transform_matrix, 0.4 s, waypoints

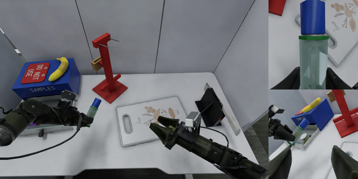R 217 -78 238, 57 81 -13, 67 -55 -49, 50. L 268 186 170, 33 -51 -80, -51 -81 30, 33. Camera -11 -10 699, 63 2 -78, 1 -100 -2
right matrix: 0.468 0.674 0.572 0.217 -0.196 -0.551 0.811 -0.078 0.862 -0.492 -0.125 0.238; gripper: 0.050
left matrix: 0.795 -0.509 0.330 0.268 -0.305 -0.805 -0.508 0.186 0.524 0.304 -0.795 0.170; gripper: 0.033

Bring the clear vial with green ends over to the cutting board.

right matrix: 0.598 0.659 0.456 0.193 -0.272 -0.369 0.889 -0.071 0.754 -0.655 -0.042 0.247
left matrix: 0.647 -0.707 0.286 0.246 -0.405 -0.636 -0.657 0.122 0.646 0.309 -0.698 0.189; gripper: 0.000
